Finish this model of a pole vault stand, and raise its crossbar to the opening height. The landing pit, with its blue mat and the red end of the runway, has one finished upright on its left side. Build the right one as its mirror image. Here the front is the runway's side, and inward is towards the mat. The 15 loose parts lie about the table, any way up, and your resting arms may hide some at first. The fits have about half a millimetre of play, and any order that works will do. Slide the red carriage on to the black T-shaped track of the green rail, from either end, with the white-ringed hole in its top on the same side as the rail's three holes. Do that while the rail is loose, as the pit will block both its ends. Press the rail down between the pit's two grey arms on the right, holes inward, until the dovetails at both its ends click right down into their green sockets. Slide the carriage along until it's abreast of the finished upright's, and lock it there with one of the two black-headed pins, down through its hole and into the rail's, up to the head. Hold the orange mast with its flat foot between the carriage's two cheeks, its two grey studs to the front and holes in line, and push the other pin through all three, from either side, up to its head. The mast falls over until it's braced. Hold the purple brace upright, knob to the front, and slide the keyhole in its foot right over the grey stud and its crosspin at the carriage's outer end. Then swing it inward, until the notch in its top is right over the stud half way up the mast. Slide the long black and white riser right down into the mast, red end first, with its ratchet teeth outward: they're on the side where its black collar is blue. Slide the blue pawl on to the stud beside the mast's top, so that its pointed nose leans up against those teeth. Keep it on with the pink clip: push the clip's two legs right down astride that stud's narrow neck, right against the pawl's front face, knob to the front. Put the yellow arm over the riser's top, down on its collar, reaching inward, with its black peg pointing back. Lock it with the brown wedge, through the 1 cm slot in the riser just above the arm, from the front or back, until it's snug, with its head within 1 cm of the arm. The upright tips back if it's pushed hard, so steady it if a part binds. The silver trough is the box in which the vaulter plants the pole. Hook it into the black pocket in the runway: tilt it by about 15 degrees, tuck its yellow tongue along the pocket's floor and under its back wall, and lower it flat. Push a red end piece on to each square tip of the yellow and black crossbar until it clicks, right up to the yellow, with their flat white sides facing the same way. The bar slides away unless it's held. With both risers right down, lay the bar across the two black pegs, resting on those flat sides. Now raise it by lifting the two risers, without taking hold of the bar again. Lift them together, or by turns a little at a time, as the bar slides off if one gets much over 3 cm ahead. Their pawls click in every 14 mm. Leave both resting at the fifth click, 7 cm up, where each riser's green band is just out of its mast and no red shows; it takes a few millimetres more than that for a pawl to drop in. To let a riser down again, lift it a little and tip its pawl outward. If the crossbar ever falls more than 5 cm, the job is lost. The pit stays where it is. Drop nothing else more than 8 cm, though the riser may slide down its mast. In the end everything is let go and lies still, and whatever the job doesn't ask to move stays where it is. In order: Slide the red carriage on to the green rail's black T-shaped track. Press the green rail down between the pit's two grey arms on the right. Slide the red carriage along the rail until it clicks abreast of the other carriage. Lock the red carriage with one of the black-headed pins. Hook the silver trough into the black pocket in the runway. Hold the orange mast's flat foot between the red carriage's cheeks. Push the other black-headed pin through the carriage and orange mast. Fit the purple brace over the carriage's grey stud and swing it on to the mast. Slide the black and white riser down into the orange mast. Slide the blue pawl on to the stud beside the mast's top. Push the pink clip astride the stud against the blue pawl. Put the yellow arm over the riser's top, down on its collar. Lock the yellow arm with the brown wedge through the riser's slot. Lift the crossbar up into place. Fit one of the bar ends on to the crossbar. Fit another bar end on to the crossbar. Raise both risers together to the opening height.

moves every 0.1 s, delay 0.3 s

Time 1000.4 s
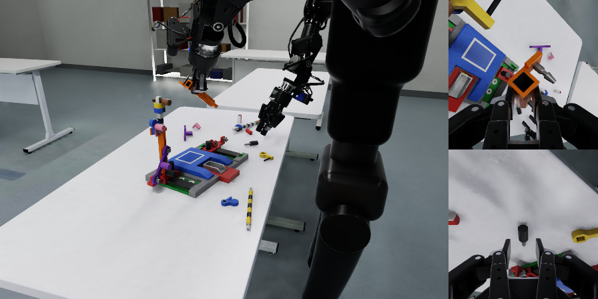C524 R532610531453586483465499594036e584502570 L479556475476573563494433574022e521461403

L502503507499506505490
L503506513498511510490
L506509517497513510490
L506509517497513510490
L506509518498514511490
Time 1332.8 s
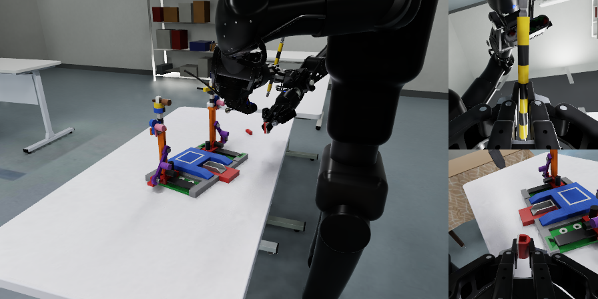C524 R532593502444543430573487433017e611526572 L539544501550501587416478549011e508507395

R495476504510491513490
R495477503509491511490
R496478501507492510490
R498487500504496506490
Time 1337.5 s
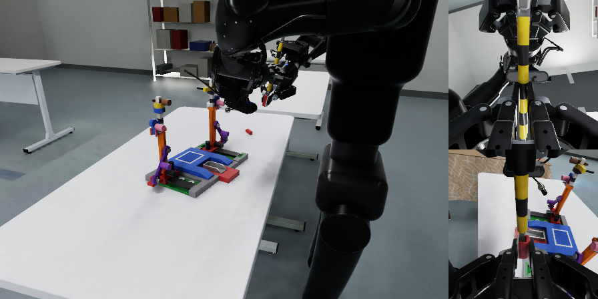C524 R531572503447544427585521451016e611510576 L539544501550501587416478549011e508507395

R500497500
R501496499
R501495499
R501495500
R501495500
R501495500
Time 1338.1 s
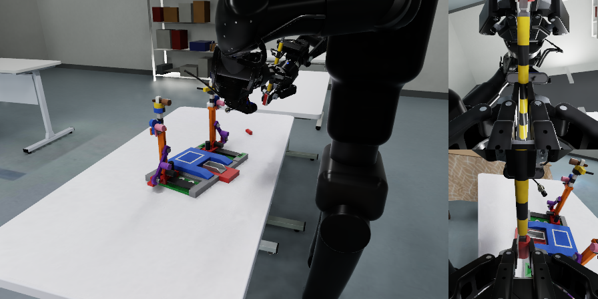C524 R531571502447544427585521451016e612510576 L539544501550501587416478549011e508507395

R500496500
R500500500
hold
hold
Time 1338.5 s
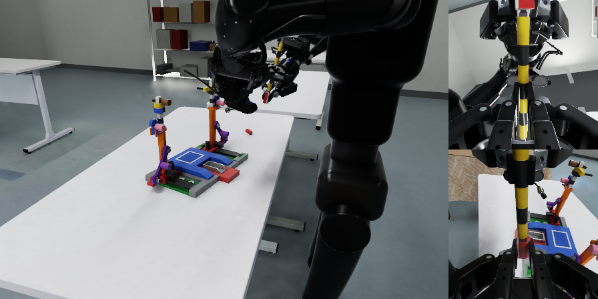C524 R531569502447544427585521451016e612509576 L539544501550501587416478549011e508507395

hold
R500499500
R501498500
R501498500
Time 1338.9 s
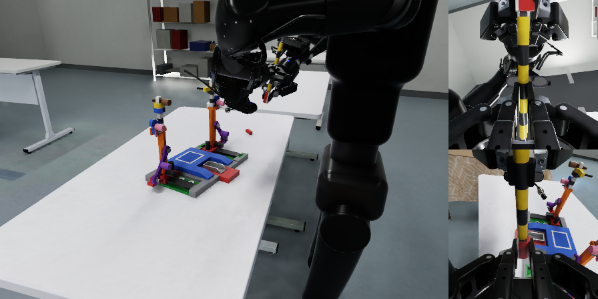C524 R531569502447544427585521451016e612509576 L539544501550501587416478549011e508507395

hold
hold
hold
hold
hold
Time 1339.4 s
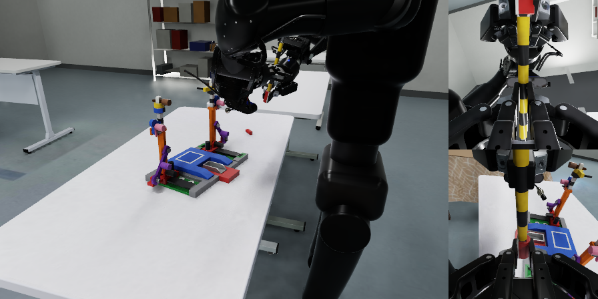C524 R532569502447544427585521451016e613508576 L539544501550501587416478549011e508507395

R500498500
R500497500
R500497500
R500498499
R500498499
R500498499
R500498499
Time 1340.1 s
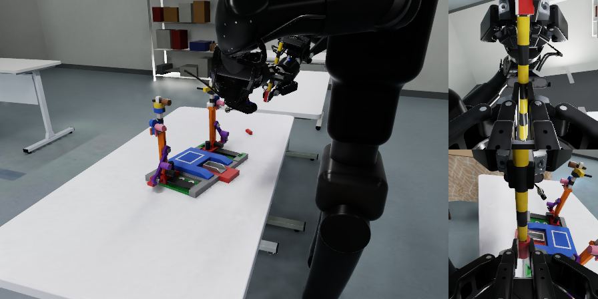C524 R532568503447544428585521451016e613508576 L539544501550501586416478549011e508507395

R499498499
hold
R500498499
R500497499
R500497499
R500498499
R500498499
R500498499
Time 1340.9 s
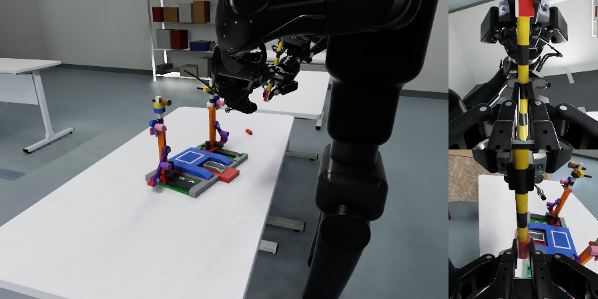C524 R532568503447544428585521451016e613508576 L539544501550501587416478549011e508507395

R500498499
R500498499
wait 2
R500500499
R500501499
R499502499
R499503499
R500503499
R500503500
R500503500
R501503500
